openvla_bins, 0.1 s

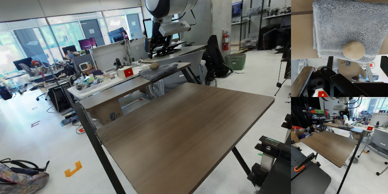R 59 -211 721, -4 68 73, -83 38 -40, 79. Camera 341, -21 -89 -40

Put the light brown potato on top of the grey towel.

130 122 120 128 128 129 255
